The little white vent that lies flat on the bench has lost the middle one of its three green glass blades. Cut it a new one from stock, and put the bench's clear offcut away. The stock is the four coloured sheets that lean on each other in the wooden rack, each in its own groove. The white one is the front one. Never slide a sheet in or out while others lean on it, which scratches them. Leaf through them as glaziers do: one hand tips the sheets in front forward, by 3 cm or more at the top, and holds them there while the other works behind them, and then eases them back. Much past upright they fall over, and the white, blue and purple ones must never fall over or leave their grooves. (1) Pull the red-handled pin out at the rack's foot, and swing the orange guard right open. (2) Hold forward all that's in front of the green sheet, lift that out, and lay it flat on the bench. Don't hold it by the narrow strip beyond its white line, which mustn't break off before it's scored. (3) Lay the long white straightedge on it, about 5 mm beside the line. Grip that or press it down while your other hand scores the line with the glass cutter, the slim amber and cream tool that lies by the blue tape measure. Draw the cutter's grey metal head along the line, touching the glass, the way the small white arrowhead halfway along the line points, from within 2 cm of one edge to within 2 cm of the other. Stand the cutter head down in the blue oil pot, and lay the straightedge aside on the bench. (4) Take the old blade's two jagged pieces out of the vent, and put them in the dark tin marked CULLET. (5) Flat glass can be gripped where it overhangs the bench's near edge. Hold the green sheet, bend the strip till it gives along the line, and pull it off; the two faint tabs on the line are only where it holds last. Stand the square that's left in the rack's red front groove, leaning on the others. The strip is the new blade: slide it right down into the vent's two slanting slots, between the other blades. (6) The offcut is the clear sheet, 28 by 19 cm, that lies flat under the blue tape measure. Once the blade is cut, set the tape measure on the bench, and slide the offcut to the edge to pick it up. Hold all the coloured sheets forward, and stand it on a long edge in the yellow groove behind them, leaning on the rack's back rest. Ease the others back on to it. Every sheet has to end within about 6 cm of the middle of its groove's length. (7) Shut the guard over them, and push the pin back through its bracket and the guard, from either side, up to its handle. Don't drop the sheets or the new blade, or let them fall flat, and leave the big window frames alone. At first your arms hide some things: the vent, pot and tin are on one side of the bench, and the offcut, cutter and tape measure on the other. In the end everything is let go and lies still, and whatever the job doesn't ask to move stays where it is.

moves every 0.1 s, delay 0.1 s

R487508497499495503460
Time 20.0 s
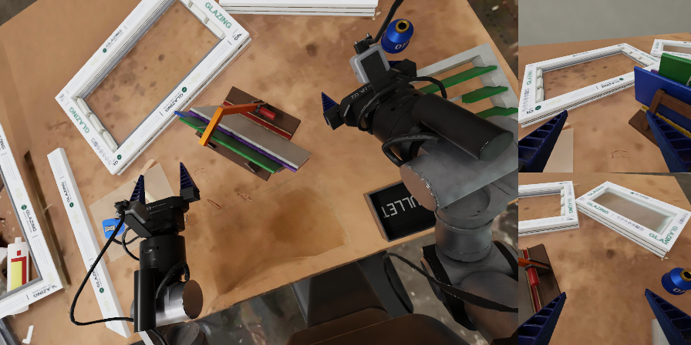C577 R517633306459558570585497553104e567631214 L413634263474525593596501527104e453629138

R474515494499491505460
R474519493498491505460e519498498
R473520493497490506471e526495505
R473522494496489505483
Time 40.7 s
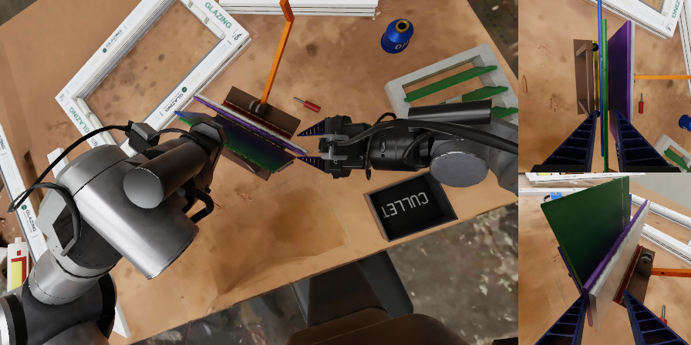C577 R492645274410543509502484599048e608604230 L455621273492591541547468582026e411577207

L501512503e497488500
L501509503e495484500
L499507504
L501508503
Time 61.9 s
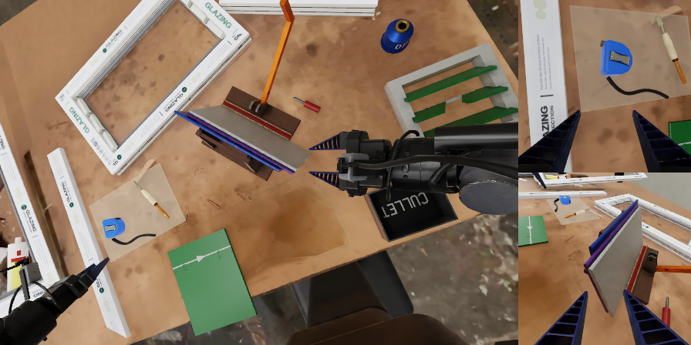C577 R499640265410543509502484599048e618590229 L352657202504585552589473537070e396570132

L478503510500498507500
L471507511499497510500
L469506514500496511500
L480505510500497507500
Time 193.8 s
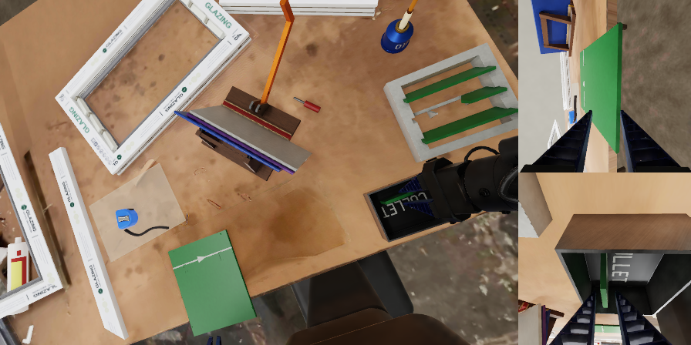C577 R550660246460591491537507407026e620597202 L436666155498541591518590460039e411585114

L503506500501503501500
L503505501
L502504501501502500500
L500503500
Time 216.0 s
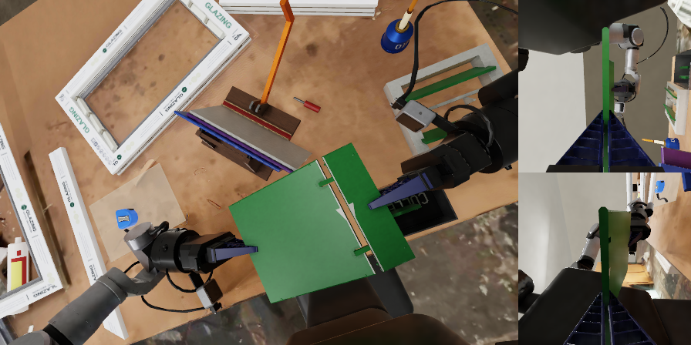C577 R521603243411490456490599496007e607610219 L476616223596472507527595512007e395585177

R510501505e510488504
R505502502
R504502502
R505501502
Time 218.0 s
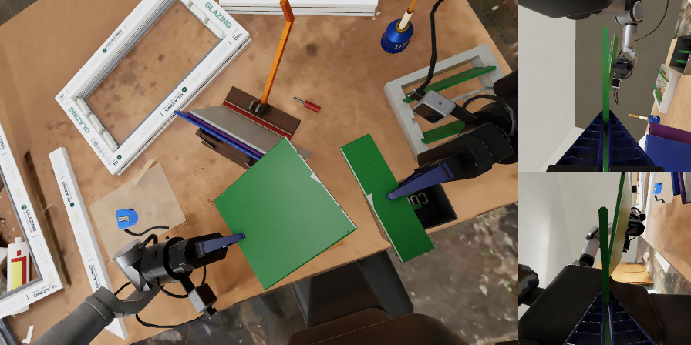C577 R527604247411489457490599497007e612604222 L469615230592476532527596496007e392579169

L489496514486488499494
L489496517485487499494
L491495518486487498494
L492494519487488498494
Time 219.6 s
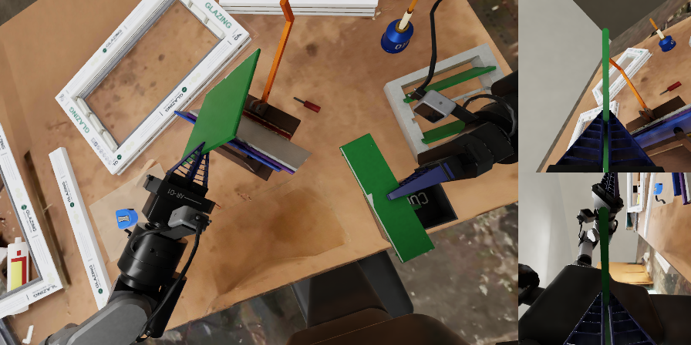C577 R527604247411489457490599497007e615599224 L454605272538516591562569462007e390560165

L503487530491488495494
L505482533491487494494
L505482533492487495494
L504483532492487494494
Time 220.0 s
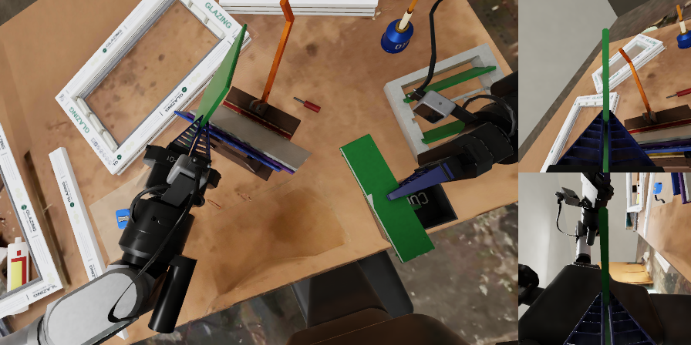C577 R527604246411489457490599496007e615598224 L455602283522528593574557465007e393557179

L503483531493486493494
L502483530493486493494e519494535
L503484527493486493494e521496533
R502503509498505493494e509485500 L502485524494485492494
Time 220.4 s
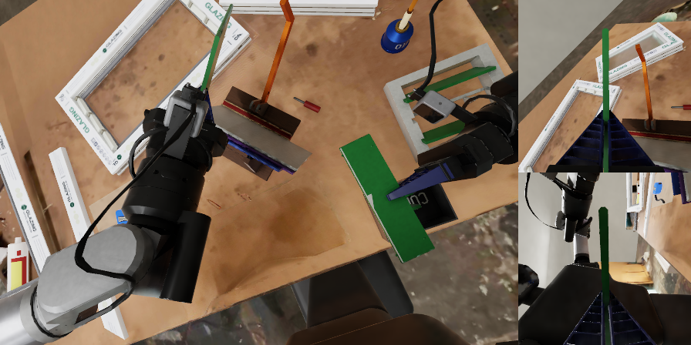C577 R527604246411489457490599496007e616597224 L456598294506540591586544475007e400552194

R504506519496509486494e515474498 L503486522494485492494
R505506520496510484494 L502488518494485491494
R504505520497510485494 L501488516495485491494
R506506519498511485494 L500490512495485491494
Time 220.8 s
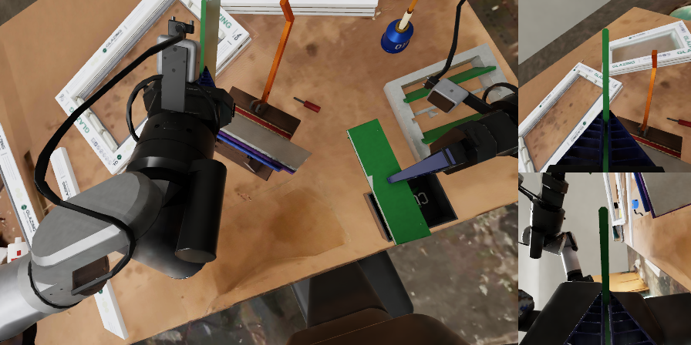C577 R529606254405505469508599491007e621589223 L457595301492551586595530491007e409550206

R507508519498512485494 L501492510495485490494
R508509516498512485494 L500493507496485490494
R509508516498511485494 L499494504496485490494
R510509515498512486494 L499495501496485489494
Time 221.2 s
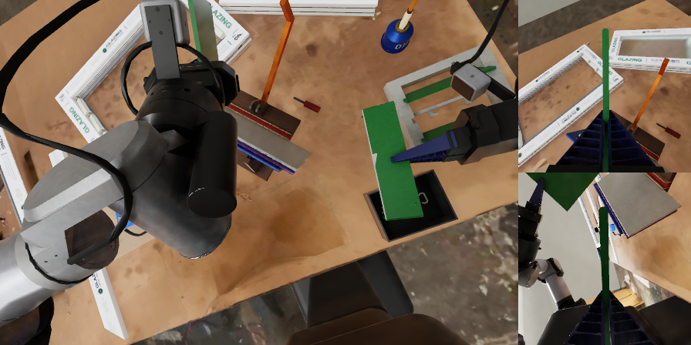C577 R531610262404525485527595485007e626577220 L457594303482560578598516511007e417549212

R511510515499513486494 L499495499496485489494e512503509
R513511513499513487494 L498497496496485489494e509504507
R514511513499513487494 L498500494496485488494
R516513512499514487494 L497501492497485488494
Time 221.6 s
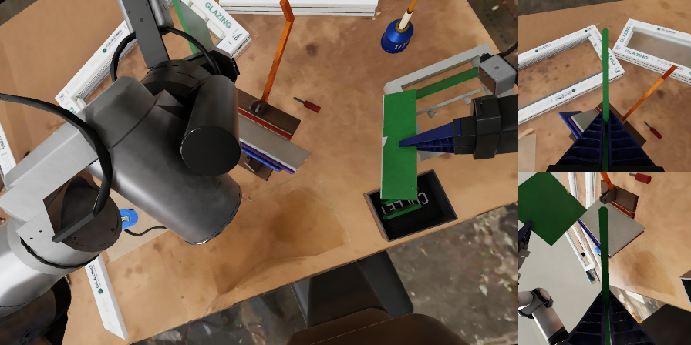C577 R536614269410544503542587476007e628568214 L456594301476569568595502532007e421549216

R516513511500514488494e502487481 L497501491497485488494
R518514510500515489494e502489480 L497503488497486488494
R519514510500516489494 L496503487497486488494
R521516508499516489494 L495504484497486488494
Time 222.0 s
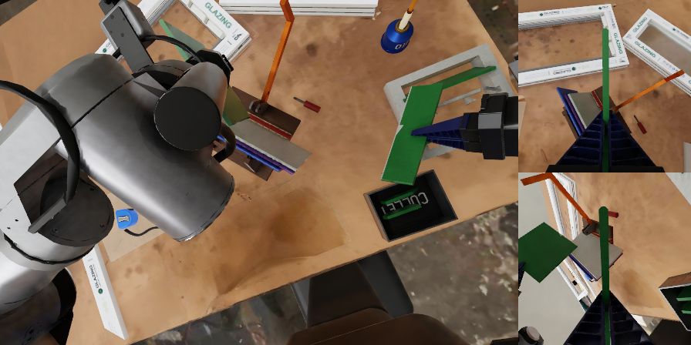C577 R544621274422559521550579465007e629561207 L456595296475577559585488551007e422549216

R522517508499516490494 L494504483498485487494
R525518508499516491494 L494505482498486487494e487493489
R526519507499516491494 L495505481498487488494e485492487
R527520507498516492494 L494505482499487489494
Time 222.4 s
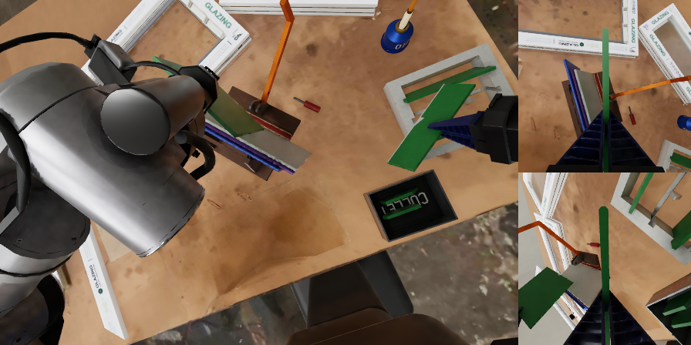C577 R554628278439570538551571451007e629553203 L454598287479584550568476569007e418549213

R527520507497516493494e495477505 L495507482499488489494
R517512504498510495495 L496505490500493493494
R515511504498509496494 L498507494500495495494
R523516508497513495494 L500512493500494493494e492499492
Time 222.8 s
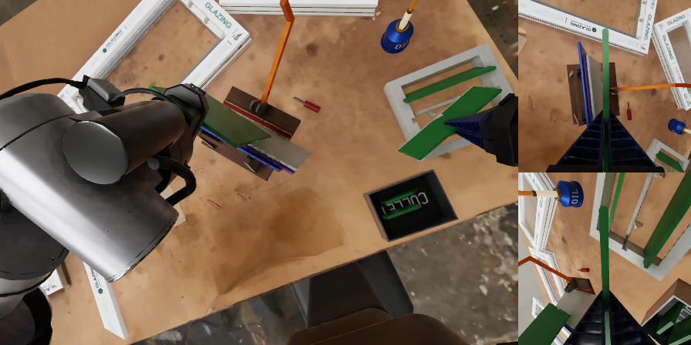C577 R563635281454576546545565439007e627545204 L452601281483587546554469578007e413550209

R518514505497509495494 L499510494500495495494e493497493
R519514506497509495494 L500515501500497498494
R525516511496512495494e504513504 L503523506
R521514509496510495494 L502522504500499499494
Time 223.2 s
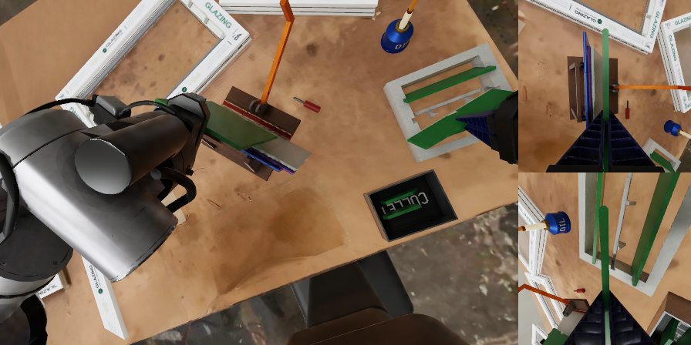C577 R572642284467581549539558429007e625540211 L453607280486588545547466581007e411551208

R517512512497509496494 L502521505
R516513512496509496494 L504521508
R517513511496508496495 L504523506
R510507508499504498494 L501513505
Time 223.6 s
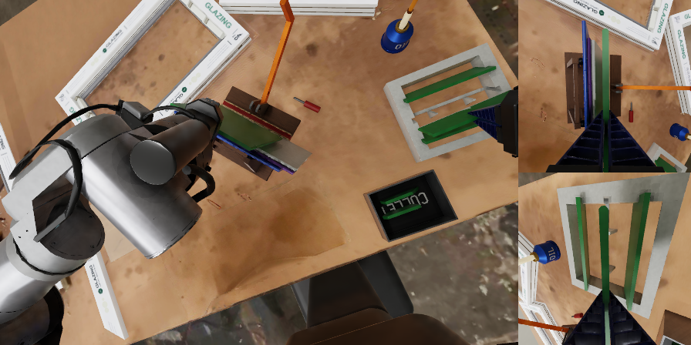C577 R580648288480586547532551420007e626544214 L454616281486589544547466582007e411556209

R504506507500502499495 L501510505
R500508506 L502510506
R499508506 L502511505
R500506505 L501509504
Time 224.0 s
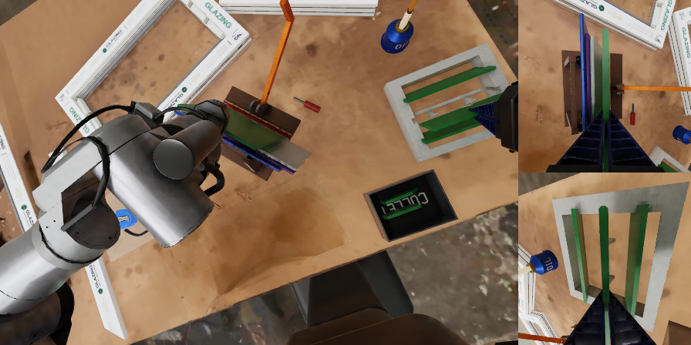C577 R581651291482587547530550419007e625545218 L455621283486589544547466582007e412558210

R500504505500501500494 L500507504
R500504505 L500506504
R500504504 L500505504
R500504504 L501505504
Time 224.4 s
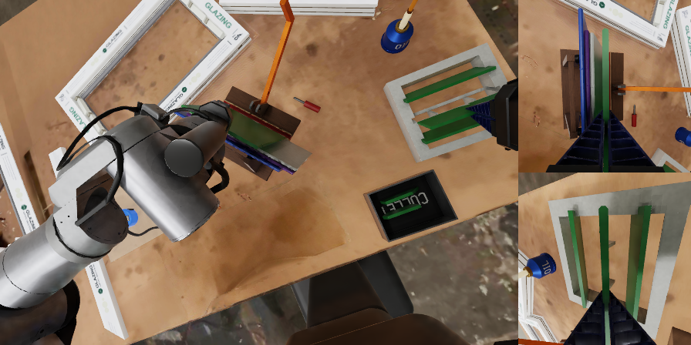C577 R581653292483587547529550418007e625546221 L455624283486589544547466582007e413560211

R500503504 L501506504
R500501503 L500504504
R500500502 L500501503
R499499502 L500499503
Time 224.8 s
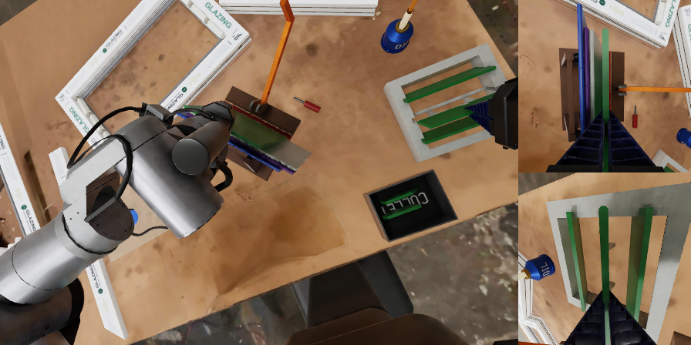C577 R582655293483587546529550418007e624546223 L455626284486589544547467582007e413561211

R499499502 L500499503
R499499502 L499499503
L499499503
L500499503
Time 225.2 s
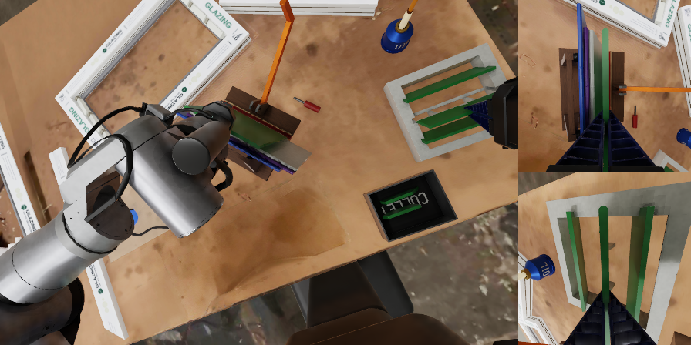C577 R581655293483587547529550418007e624546223 L455626284486589544547467582007e413561211

L500499503
L500499502
L499499502
L499499503
L500499503
L500499502
L499499502
L499499503
L500499503
L500499503
L499499503
L499499502
L499499502
L500499503
L499499503
L499499503
L499499502
L500499502
L499499503
L499500504
L499502506500500499494
L499504506
L500505504500500499494
L500500500
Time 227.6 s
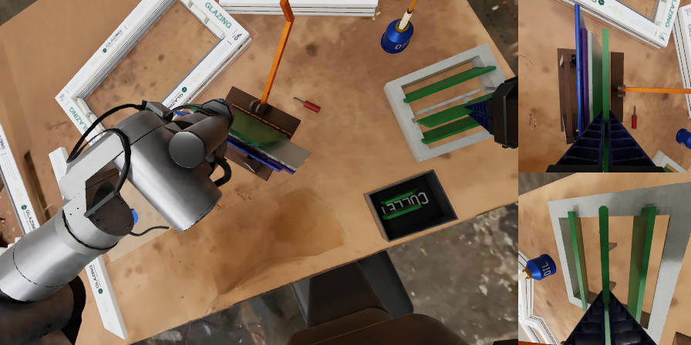C577 R581655293483587547529550418007e624546223 L455627285487589544546466582007e413562211

L500500500
hold
hold
L498502499502500499494
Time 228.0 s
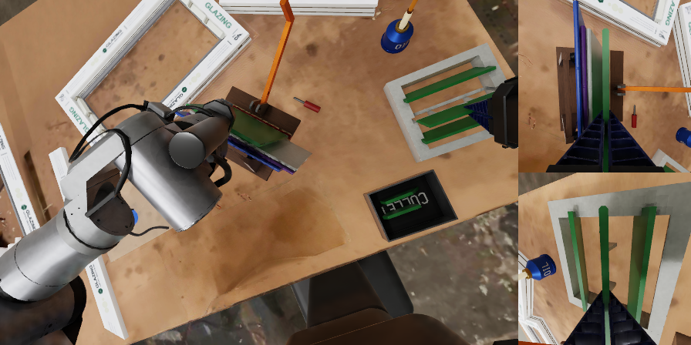C577 R581655293483587547529550418007e624546223 L456627285488589544547466582007e413562211

L496503496504500498494
L496502495504500498494
L497502496503500498494
L496502495504500498494
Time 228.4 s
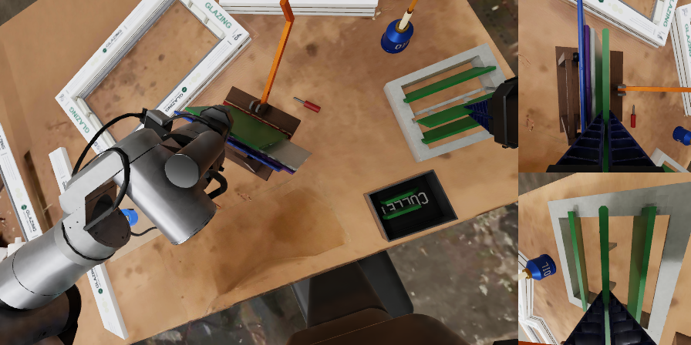C577 R581655293483587547529550418007e624546223 L455628283490587547546462580007e410563208

L496503495504500498494
L498501497502500499516
L499500499501500500516
L499500501500500500513
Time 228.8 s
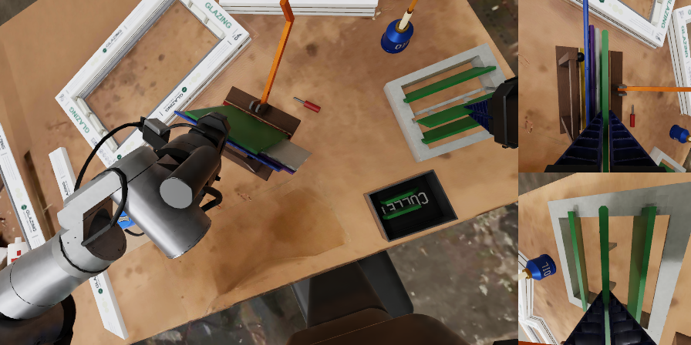C577 R581655293483587547529550418007e624546223 L454629282492586551545458579015e407564205

L499500501
hold
hold
hold
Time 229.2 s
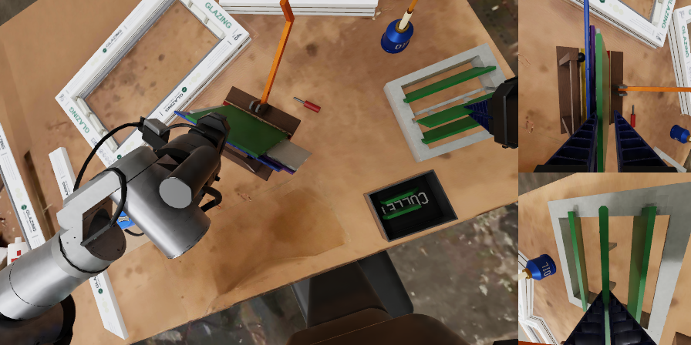C577 R581655293483587547529550418007e624546223 L453629282492586550545458579022e407564205

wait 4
R499503502500500499494
R499506504
R499507503
R499506502
R499505501
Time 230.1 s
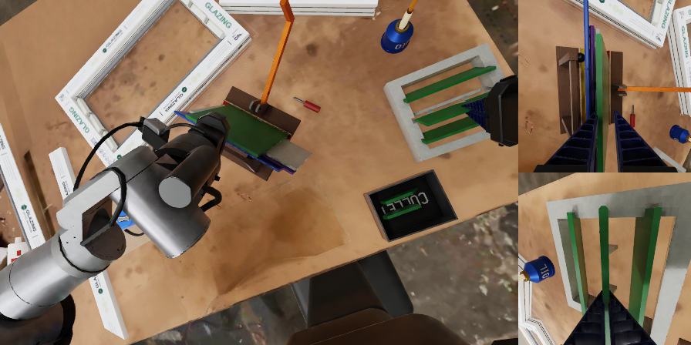C577 R581657294484587547530550418007e624547226 L453629282492586551545458579022e407564205

R499503501
R499503500
R499503500
R499503500
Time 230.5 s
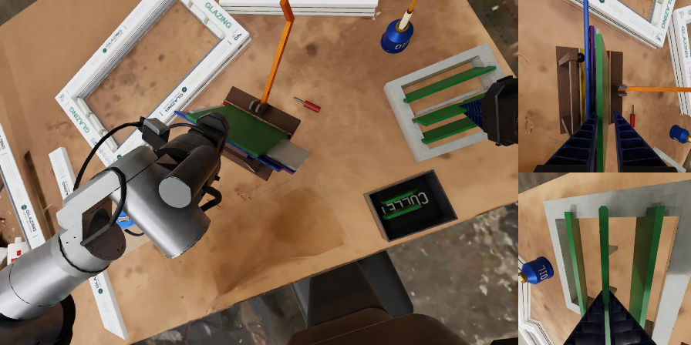C577 R581658295484587547530550419007e623547228 L453629282492586551545458579022e407564205

R500503500
R500503500
R500503500
R500503500
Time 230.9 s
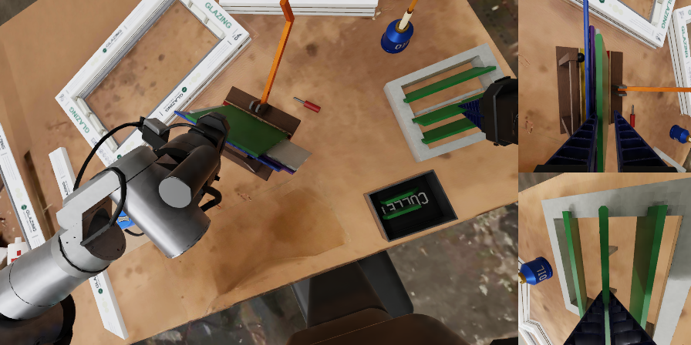C577 R581659295483587547530550419007e623547229 L453629282492586551545458579022e407564205

R500503500
R500502500
hold
hold
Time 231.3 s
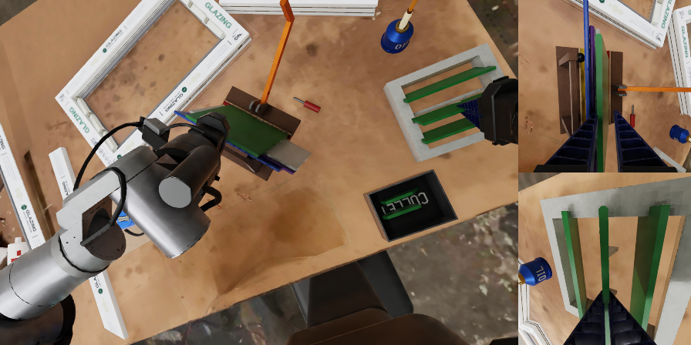C577 R581660296483587547530550419007e622547230 L453629282492586551545458579022e407564205

hold
R499504501
R499507503
R499505502
R499504502
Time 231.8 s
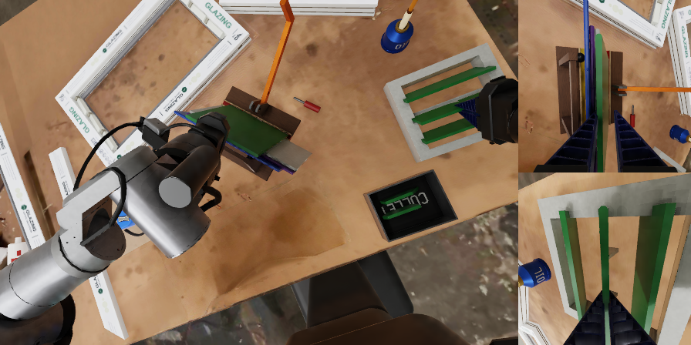C577 R580661296483587547530550419007e621547233 L453629282492586551545458579022e407564205

R499505503
R499505503
R499505503
R499505503
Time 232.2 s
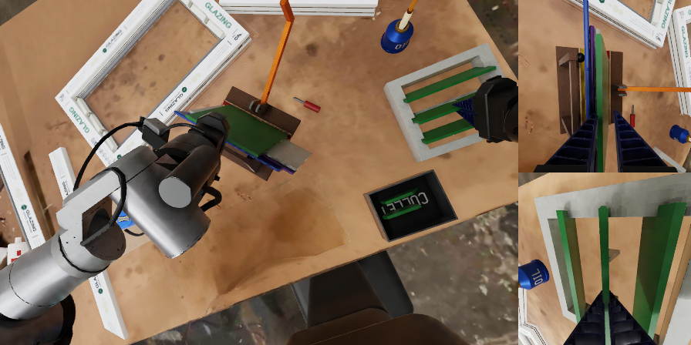C577 R580663297483587547530550419007e620549234 L453629282492586551545458579022e407564205

R499505503
R499503502
R499501501500500500519
R499500501500500500519
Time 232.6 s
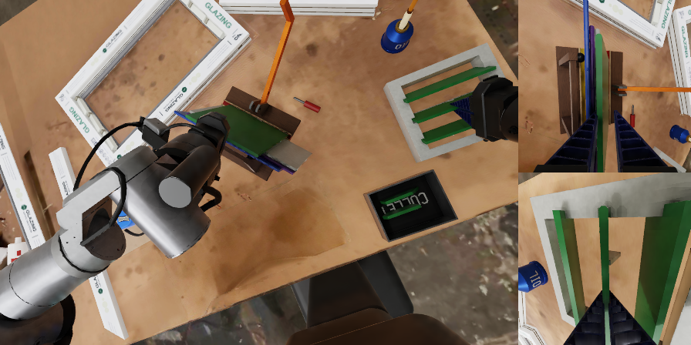C577 R580665298483587547530550419008e621552234 L453629282492586551545458579022e407564205

R500500500500500500514
hold
hold
hold
